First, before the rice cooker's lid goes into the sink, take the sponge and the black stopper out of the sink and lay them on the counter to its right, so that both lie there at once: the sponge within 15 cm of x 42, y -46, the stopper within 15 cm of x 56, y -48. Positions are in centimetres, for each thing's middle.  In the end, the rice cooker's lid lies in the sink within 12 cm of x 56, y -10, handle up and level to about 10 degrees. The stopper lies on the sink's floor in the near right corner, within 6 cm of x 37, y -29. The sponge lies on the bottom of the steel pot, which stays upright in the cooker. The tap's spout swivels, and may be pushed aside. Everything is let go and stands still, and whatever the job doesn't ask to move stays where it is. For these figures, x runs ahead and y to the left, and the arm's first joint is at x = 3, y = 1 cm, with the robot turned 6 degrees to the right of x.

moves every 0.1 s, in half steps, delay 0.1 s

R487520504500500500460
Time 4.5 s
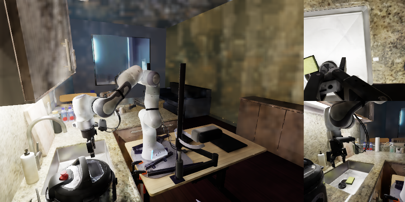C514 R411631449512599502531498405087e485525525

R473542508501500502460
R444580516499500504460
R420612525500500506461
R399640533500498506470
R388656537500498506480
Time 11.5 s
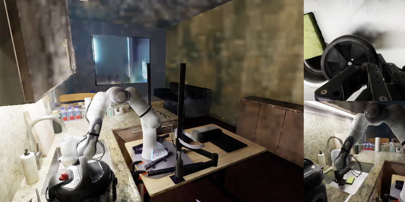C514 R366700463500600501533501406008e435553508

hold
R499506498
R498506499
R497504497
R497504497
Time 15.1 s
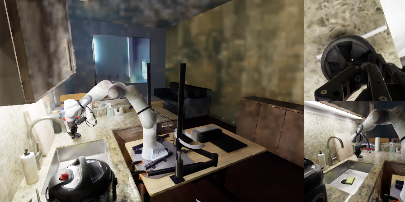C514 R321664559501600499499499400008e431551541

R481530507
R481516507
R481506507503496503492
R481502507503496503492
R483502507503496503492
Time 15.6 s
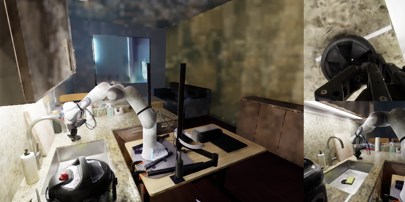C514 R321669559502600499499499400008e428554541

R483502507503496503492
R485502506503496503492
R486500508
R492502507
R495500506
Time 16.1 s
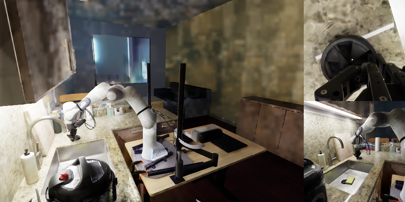C514 R319669560501600499500499400008e427555541

hold
hold
hold
hold
hold
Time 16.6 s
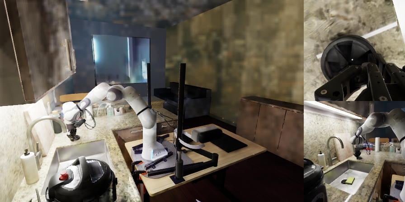C514 R319669560501600500501500400008e427556541

R502500499498500501522
R502500499498500501522
R502500499498500501521
R502500499500500500512
hold
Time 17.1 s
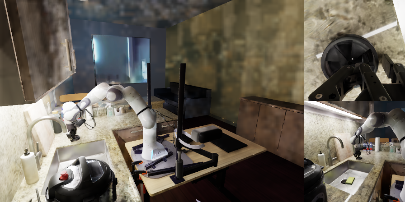C514 R319669560500600500501500400029e427555541

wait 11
R502476499
R502452499
R505432496500502500500
R510418491
R527438471498514494500
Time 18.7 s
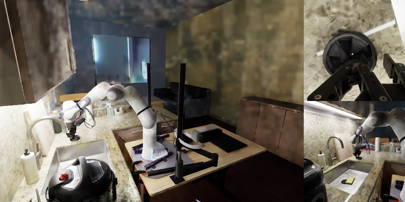C514 R318665560499600500501500400030e428554541

R540462451498522492500
R562500418495538491540
R580528389495550491540
R595552368495560491540
R601562360495566491540
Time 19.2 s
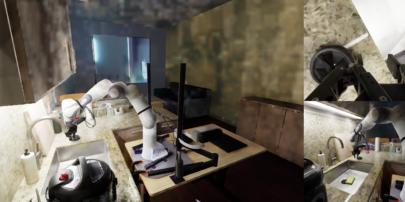C514 R324662549502600498484498401047e433549537

R604574364495568491536
R603582373496570493528
R599590380496568493519
R596594385495568491510
R591594388497566490500
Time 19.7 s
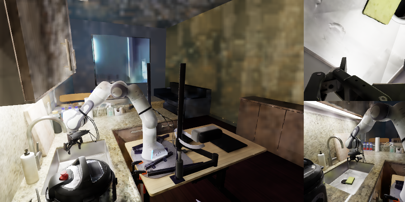C514 R341679523506600493448497415087e436547528

R583594391497564490500
R566586406497554490500
R554576420498546492500
R529548450498532494500
R511526474499520496500
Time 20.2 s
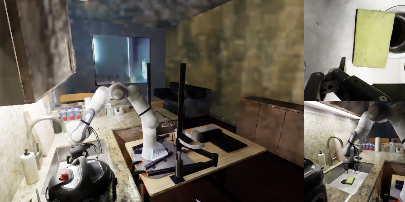C514 R356695504508599489424499435088e435548521

R499508488499514498500
R494500493500510500500
R494500493500508500500
R496500495499508498500
R496500495
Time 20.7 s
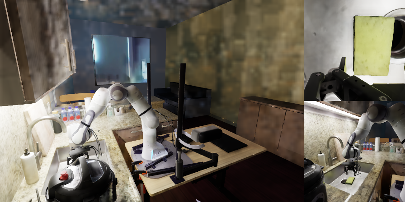C514 R357697503508599489420500440088e434550520

R496500495
R496500495
R498500494
R499502496
hold
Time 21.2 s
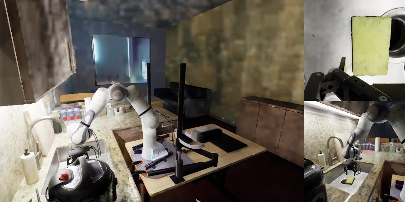C514 R357697502508599489419500442088e434550519

hold
hold
hold
hold
hold
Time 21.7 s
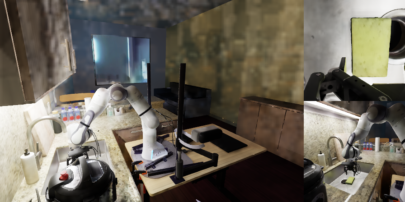C514 R357698502509599489419501442088e433551519

hold
R505522496
R508546491
R509566489
R506578486
R500572485
R496562487497496505500
R493538490498496507500
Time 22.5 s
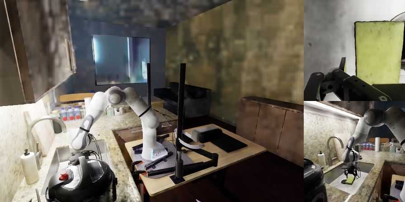C514 R359708501511599489418503443088e429555517

R491520492498496507500
R490506495497496505500
R492498494497496505500
R492498494497496505460
R494498495497496505460
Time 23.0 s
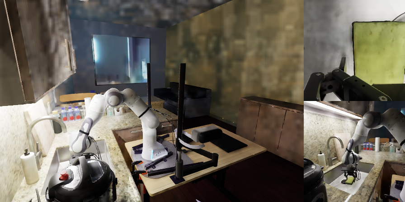C514 R359712501510599489418502443086e427558517

R497500497497496503460
R499500498497498503460
R502500499498498501460
R502500501498500501460
R504502501500500500460
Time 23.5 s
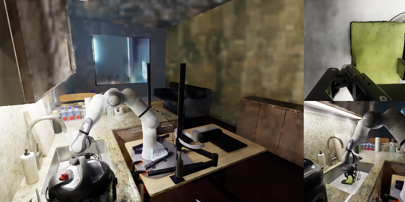C514 R358712500509599488419500441059e427558517

R504502501500500500460
R504500501
R505500503
R504500501
R504500501
R504484501
R504468501
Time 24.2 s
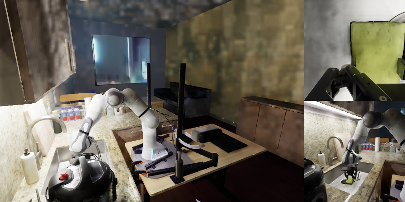C514 R358712500508599488419500441059e427558517

R504442501
R504418501
R504424501
R507440504
R509462508
R509478510
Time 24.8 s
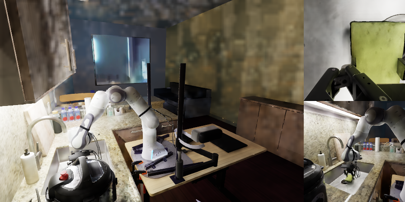C514 R357704499507599487419497441059e431553518

R507484510
R505486509
R502484508
R501486504
R500490500
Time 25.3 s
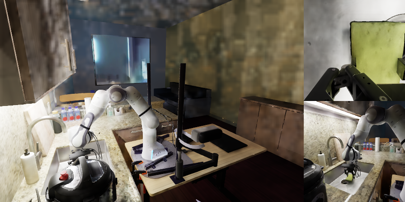C514 R358702500508599487419499441059e432552519

R501496498
hold
R502504499
R501504502
R499504502
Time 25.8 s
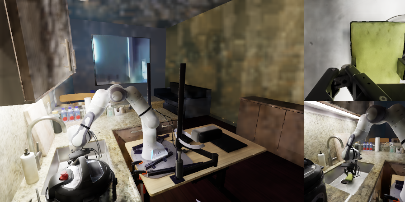C514 R359701500509599488419500441059e433551518

R498504501
R498502501
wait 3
R499484502
R497466505
R500452527498502501490
R506440548496502501490
R513436588492504500490
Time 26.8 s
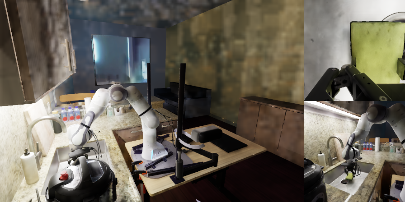C514 R358698501508599488419500442059e434550520

R522434619487504499490
R523426631485504498490
R522420627485506500490
R518394605489508499490
R514374583494508500490
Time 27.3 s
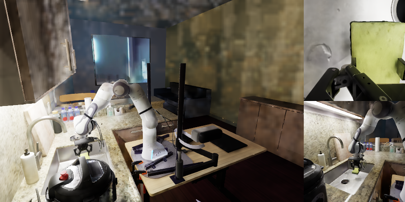C514 R359687524508599485416499446059e440542529

R508364579498504501490
R504364586500502500490
R500386608502500499490
R492410625
R478442646502494499490
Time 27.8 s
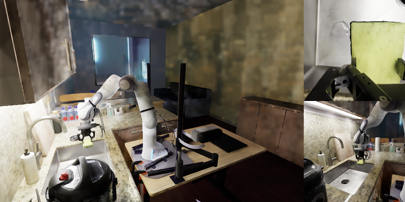C514 R359665543507599486413499450059e452535535

R466466658500488500490
R457484662500484500490
R451496662500482500490
R452512637501482498490
R454522613501482498490
